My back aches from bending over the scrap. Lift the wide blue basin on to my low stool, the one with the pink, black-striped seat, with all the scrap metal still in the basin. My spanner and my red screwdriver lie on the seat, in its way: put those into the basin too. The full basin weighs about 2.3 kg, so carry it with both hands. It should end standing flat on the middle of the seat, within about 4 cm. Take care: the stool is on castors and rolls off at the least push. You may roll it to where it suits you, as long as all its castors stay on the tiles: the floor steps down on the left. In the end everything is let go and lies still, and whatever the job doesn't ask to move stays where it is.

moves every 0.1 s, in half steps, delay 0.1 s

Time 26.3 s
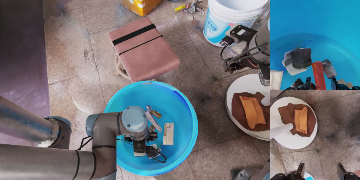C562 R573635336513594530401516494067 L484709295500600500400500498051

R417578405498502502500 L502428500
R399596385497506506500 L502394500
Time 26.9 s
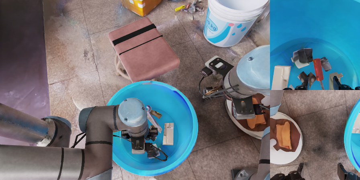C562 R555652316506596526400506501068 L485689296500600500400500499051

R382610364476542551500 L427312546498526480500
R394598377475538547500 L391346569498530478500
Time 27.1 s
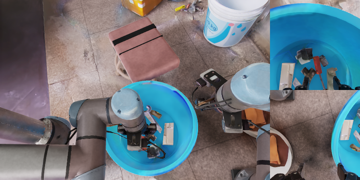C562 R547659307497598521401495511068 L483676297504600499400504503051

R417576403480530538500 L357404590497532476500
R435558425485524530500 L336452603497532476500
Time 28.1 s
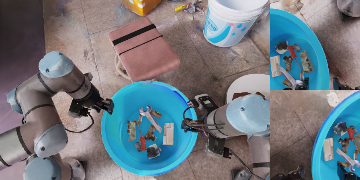C562 R536670294482597513406479526068 L450669318520598495406520526051

L496502502
hold
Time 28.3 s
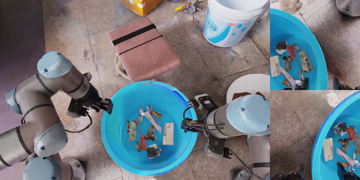C562 R535670294482597513406479526068 L450670318520598495406521526051

hold
hold
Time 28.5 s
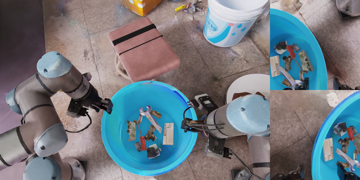C562 R535670294482597513406479526068 L450670318520598495406521526051

hold
hold
R498514502 L506512499500500500518
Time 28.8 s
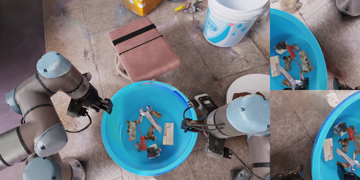C562 R535670294482597513406479526068 L450670318520598495406521526051

R498528504 L510526499500500500518
R493552507 L516550496498500500518
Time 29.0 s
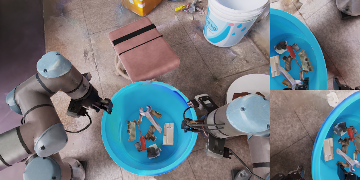C562 R535671294482597513406479526068 L450671318521598495406521526058

R489572509 L518570496498500502518
R489570509 L517570494
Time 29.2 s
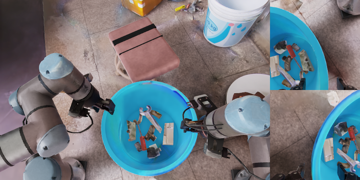C562 R535674294482597513406479526068 L451673318521598495406521526069

R489566507 L515566494
R492546505 L510546497
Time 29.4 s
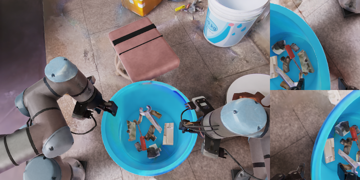C562 R534678295482597513406479526068 L452678318520598494406521526069

R496530502 L506530497
R498516502 L502516500
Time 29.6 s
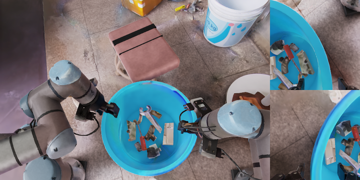C562 R534681295482597513406479526068 L453681318520598494406521526069

R500508500 L502508500
R500504500 L500504500
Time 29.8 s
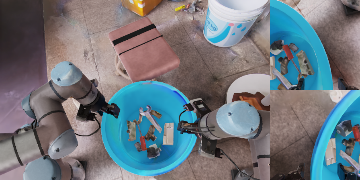C562 R534681295482597513406479526068 L453681318520598494406521526069

hold
hold
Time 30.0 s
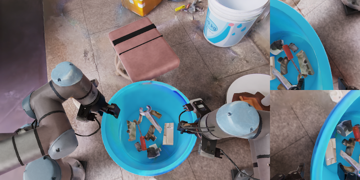C562 R534682295482597513406479526068 L453682318520598494406521526069

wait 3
R500500500500500500460 L500500500500500500460
R500500500500500500460 L500500500500500500460
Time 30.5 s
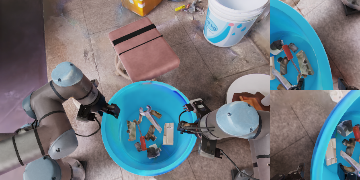C562 R534682295482597513406479526068 L453682318520598494406520526069

R500500500500500500460 L500500500500500500460
hold
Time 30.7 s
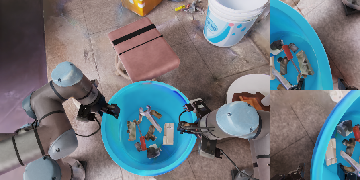C562 R534682295482597513406479526056 L453682318520598494406520526055

R500500500500500500460 L500500500500500500460
R500500500500500500460 L500500500500500500460
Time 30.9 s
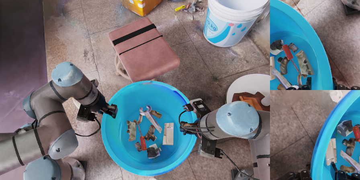C562 R534682295482597513406479526028 L453682318520598494406520526028

R500500500500500500472 L500500500500500500472
R500500500500500500472 L500500500500500500472
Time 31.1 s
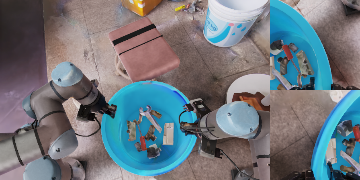C562 R534682295482597513406479526020 L453682318520598494406520526016

R500500500500500500480 L500500500500500500485
R502500500500500498493
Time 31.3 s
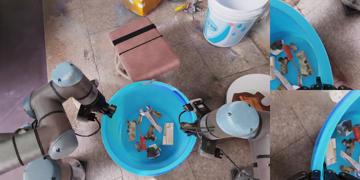C562 R533682295481597513406478526004 L453682317520598494406521526004

R502502500500500498495
R502502500500500498495
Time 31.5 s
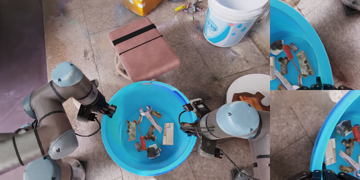C562 R533682295482597513406479526004 L453682317520598494406521526004

R502502500500500498495
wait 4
R502488500 L498486500
R502476500 L498474500
R502448498 L498446498
R503424494 L500422496
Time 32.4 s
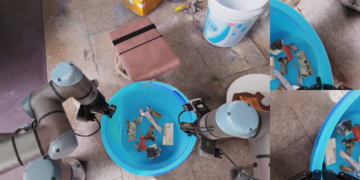C562 R533680295482597513406479526004 L453680317520598494406521526004

R501394492 L497392494
R501370488500502500495 L497368494
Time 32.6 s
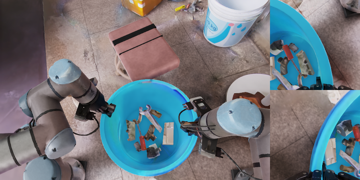C562 R533673295482598513406479526004 L453673317519598494406520526004

R497348490 L496346498502502500497
R495332492500504500495 L494330505
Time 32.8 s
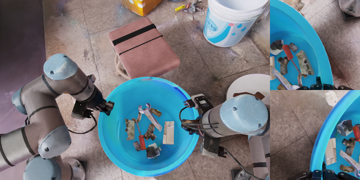C562 R533667294482598513406480526004 L453667316519598494406520526004

R492324505 L492322517502504498497
R490320515500506500495 L489318529502506498497
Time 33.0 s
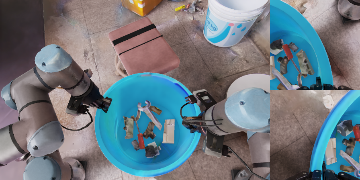C562 R533657294483598513406480527004 L453657317519598494406520527004

R486324538 L488324552502506498497
R486332558500506500495 L486330572
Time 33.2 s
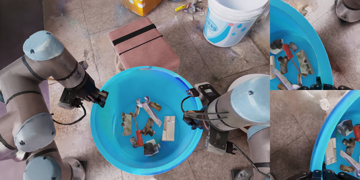C562 R532646295483598513406480528004 L452646319520598494406520528004

R483348584 L485346598500506500497
R484362606500506500495 L483362621
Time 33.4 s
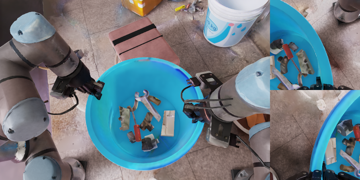C562 R531637298483598513406480529004 L451636323519598494407520529004

R482386629 L484386643500506500497
R482406645500506502495 L484404659
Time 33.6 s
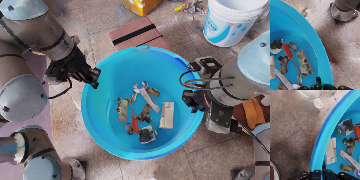C562 R530629305483598513407480530004 L450629331519598493407520530004

R484428659 L485428673
R484446667500506502495 L486446681500504498497
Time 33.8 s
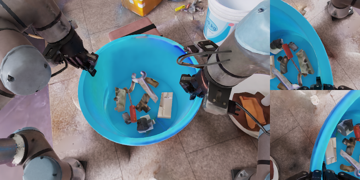C562 R529624314483598513407480531004 L450623340519598493407520531004

R485464673 L489464686502504498497
R488476676 L489476688502506498497
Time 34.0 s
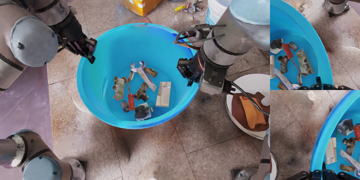C562 R528621324483598513408480532004 L449621351519598493407520532004

R490488678502504502495 L491490690502506498497
R492498678502504502495 L493498692500506498497
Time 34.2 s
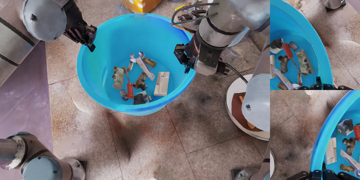C562 R527620334484598514408480533004 L448619363519598493408520533004

R494508680502506502495 L495508692
R494514680 L495516692500506500497
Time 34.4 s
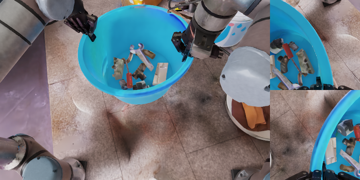C562 R526620345484598514408480534004 L448620374519598492408521534004

R496522678500506500495 L497524690
R498526677 L499528689
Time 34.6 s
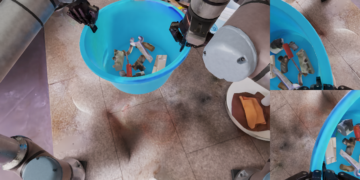C562 R526621355484598514409480535004 L448621385519598492409521535004

R501530669500506500495 L502532681502504500497
R504532663 L503534675502504498497
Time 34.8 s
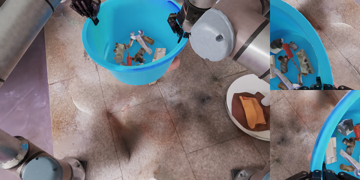C562 R525623366484598514409480536004 L448623397519598492409520536004

R506530642 L505532652
R506528624 L507530634502504498497
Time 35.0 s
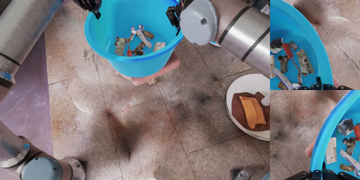C562 R526625375484598514409480537004 L449625407519598492409521537004

R507522596502502502495 L506524604
R506516574 L505518580
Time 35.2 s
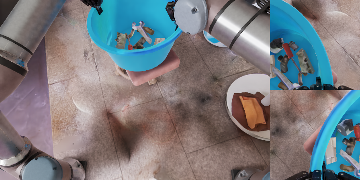C562 R526627382484598514409480537004 L449627414519598492410521537004

R505510548 L502510552
R503504530 L500504532
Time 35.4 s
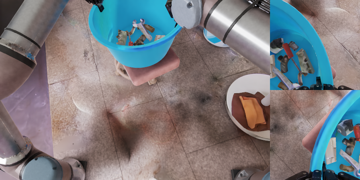C562 R526629386484598514410480538004 L450628419519598492410521538004

R502498518 L498500518
R501496510 L497498510
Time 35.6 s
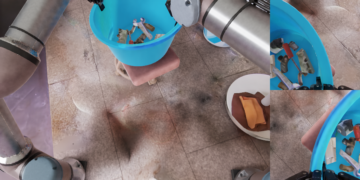C562 R526629388484598515410479538004 L450629420519598492410521538004

R503494506 L497496506
R502494504 L496496504
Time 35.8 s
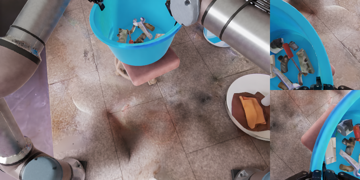C562 R526629388484598515410479538004 L450629421519598492410521538004

R502494504 L498496502
R502494502 L496496502
R502494502 L496496502
R502494502 L496496502
R502494502 L496496502
R502494502 L496496502
R502494502 L496496502
R502494502 L496496502
R502508502 L496510502
R502522502 L496524502
R502534502 L498534502
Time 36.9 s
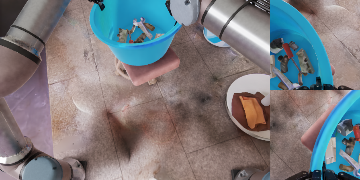C562 R526630388484598515410479538004 L450630421519598491410521538004

R502542502 L498540502
R502540502 L498536500
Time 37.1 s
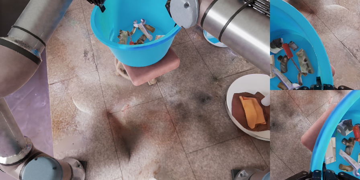C562 R526632388484598515410479538004 L450633421519598491410521538004

R502536502 L496532500
R502524502 L496520500
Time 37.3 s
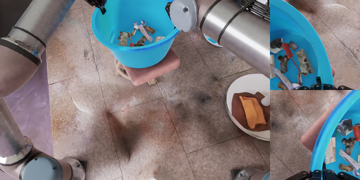C562 R526635388484598515410479538005 L450635421519598491410521538005

R502516502 L498512502
R502508502 L496506502
